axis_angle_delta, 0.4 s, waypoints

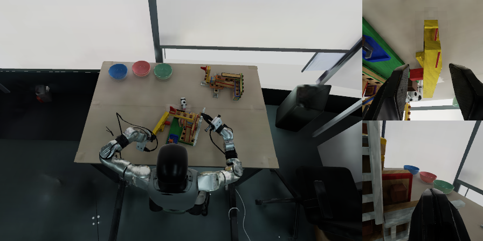R 369 -129 211, 61 77 16, 74 -63 23, 0. L 291 154 78, 42 -21 -88, 43 90 -1, 42. Camera -180 -18 1139, 48 0 -88, 4 -100 2

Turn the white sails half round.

right position: 0.1 0.0 0.7; rotation: -0.05 -1.00 -0.07 1.3
left position: 0.0 0.0 0.0; rotation: -0.17 0.14 -0.98 0.1; gripper: 4.1
